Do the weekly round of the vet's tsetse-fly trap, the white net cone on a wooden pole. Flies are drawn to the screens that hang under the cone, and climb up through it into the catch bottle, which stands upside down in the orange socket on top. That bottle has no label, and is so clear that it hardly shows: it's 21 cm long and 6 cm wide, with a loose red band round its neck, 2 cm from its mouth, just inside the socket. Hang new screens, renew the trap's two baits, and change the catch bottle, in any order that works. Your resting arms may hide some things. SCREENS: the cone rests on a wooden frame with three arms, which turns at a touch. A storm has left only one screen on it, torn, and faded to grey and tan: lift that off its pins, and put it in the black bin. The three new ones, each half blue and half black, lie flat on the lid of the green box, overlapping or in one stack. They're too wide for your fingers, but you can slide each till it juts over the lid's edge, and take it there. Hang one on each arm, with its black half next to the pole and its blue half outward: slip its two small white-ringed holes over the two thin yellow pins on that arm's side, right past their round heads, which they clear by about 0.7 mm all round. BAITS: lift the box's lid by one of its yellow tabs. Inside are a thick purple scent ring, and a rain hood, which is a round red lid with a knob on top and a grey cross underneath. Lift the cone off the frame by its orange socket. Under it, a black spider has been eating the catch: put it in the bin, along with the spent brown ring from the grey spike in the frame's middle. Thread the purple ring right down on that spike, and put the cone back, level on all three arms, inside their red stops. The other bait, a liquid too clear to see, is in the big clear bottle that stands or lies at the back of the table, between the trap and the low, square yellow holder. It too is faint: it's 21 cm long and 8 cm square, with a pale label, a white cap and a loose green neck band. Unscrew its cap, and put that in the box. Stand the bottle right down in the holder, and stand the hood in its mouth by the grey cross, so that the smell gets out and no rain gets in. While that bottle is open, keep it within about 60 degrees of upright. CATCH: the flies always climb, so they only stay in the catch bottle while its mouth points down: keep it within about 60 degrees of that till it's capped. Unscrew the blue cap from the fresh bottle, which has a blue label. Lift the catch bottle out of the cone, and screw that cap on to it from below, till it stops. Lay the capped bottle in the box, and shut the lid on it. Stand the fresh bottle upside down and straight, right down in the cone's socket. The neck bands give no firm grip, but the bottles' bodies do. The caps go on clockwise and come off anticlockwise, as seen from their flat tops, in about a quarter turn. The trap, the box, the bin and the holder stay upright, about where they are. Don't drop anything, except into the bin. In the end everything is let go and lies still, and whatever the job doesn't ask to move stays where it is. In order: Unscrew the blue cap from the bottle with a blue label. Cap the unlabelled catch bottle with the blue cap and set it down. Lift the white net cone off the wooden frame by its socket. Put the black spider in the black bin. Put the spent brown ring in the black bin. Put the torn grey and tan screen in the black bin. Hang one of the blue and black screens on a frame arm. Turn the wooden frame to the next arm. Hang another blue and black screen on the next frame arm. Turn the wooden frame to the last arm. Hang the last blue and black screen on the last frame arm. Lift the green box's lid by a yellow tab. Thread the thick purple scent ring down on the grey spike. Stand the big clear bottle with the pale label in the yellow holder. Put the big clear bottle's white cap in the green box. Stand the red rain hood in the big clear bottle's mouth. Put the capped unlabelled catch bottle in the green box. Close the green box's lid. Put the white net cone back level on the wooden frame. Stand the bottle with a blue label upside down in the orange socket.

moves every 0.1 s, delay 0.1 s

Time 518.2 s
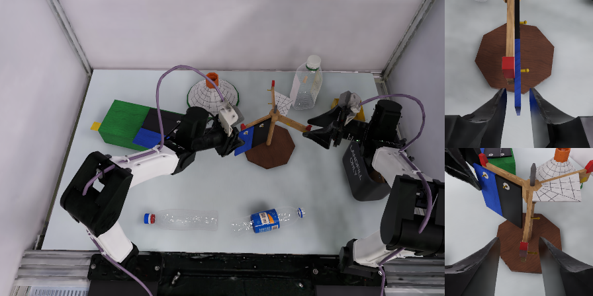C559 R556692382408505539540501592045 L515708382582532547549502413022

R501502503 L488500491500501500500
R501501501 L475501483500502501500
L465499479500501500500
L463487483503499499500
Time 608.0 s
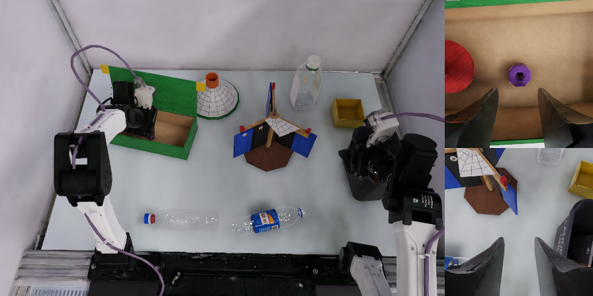C559 R573677357468537587594500535036 L438733406515582556596502471041

L505517513504500500500
L506521508501500500500
L506515506
L506507505
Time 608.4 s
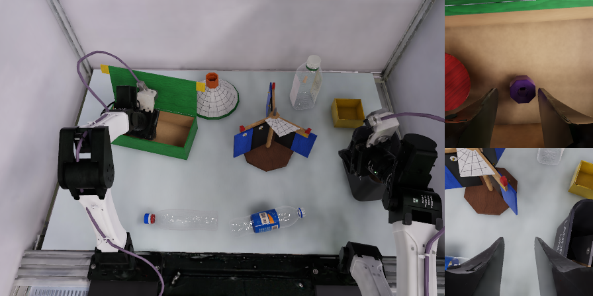C559 R573677357468537587594500535036 L438739409515581556596502471041

L505499504
L505496504
L505497503
L504497502
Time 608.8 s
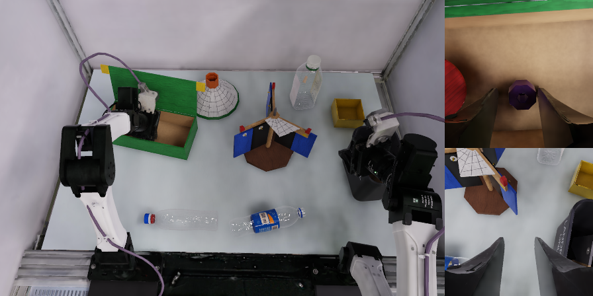C559 R573677357468537587594500535036 L438741409515581556596502471041

L502498502
hold
hold
hold
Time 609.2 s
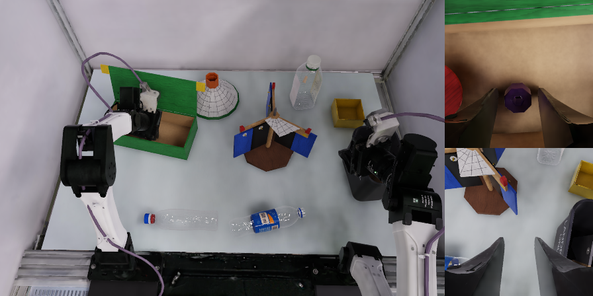C559 R573677357468537587594500535036 L439740410516581557596502471041

hold
L500499500501500500460
L500499500501500500460
L500499500500500500473
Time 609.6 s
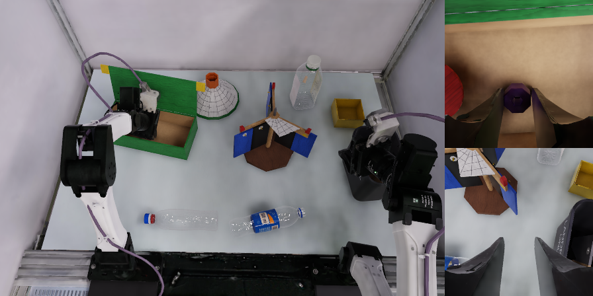C559 R573677357468537587594500535036 L439740410515581557596502472028

L500498500500500500474
L500498500500500500474
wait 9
L499489492498500500490
L498479485495500500490
L497464483495500500490
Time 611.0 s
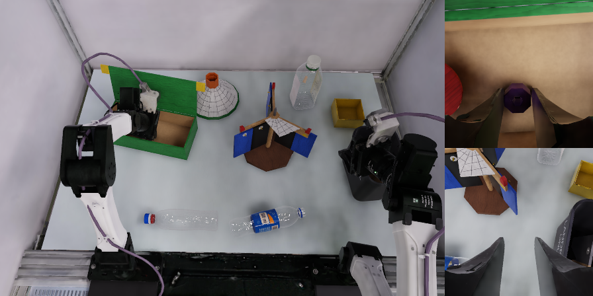C559 R573677357468537587594500535036 L439740409515581556596502471028

L496452487
L495444494501500500490
L495442496
L496450497502500500490
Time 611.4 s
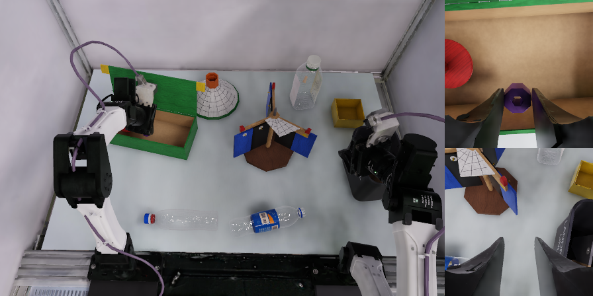C559 R573677357468537587594500535036 L439726406515582556596502471028

L496458500502500500490
L496476499
L496488499
L512492495496503500490
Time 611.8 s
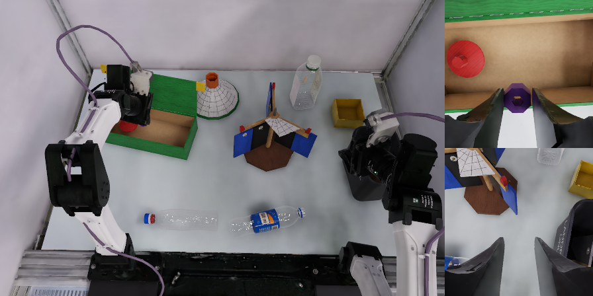C559 R573677357468537587594500535036 L439714406515580558596502472028

L527488492493505499490
L549476494494509499490
L567469496494512498490
L574469496495512498490
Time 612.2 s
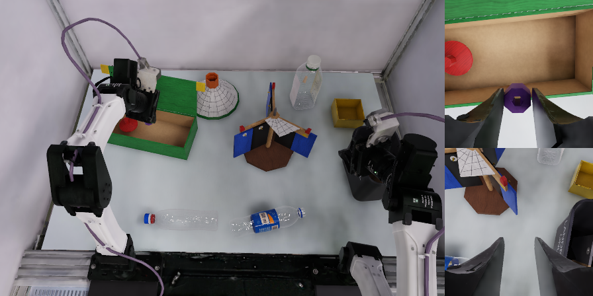C559 R573677357468537587594500535036 L448708404519582555594501465028

L574474496495510498490
L571479494496508499490
L570480493497507498490
L571478494499507498490
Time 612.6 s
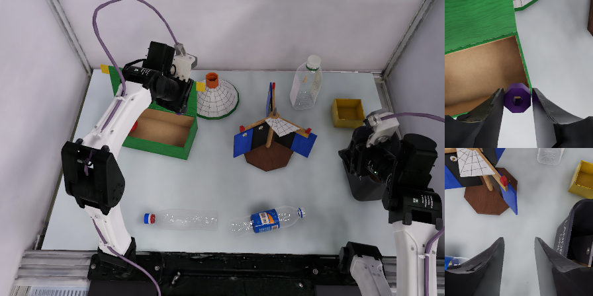C559 R573677357468537587594500535036 L474694402530580552587499451028

L572476495502506497490
L572476496504506496490
L573478495505506495490
L572478494507506495490
